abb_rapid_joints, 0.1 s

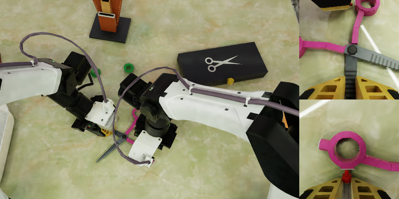R joints 51 112 72 -52 -8 -103, 198 -34 14, -13 6 -99, 45 89 -1, 9. L joints -24 112 59 -41 45 95, 235 81 15, -31 -63 -71, -90 44 0, 12. Camera 2 3 707, 42 -4 -91, -2 -100 4
T_ROB_R: MoveAbsJ [50.6,111.5,71.7,-52.2,-7.8,-103.4], vmax, fine, tool0;
T_ROB_R: g_MoveTo 8.6;
T_ROB_L: MoveAbsJ [-23.7,111.5,59.2,-41.1,44.6,95.4], vmax, fine, tool0;
T_ROB_L: g_MoveTo 11.8;

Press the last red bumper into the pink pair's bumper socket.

T_ROB_R: MoveAbsJ [52.5,111.0,70.9,-51.7,-7.8,-101.9], vmax, fine, tool0;
T_ROB_R: g_MoveTo 0.0;
T_ROB_L: g_MoveTo 0.0;
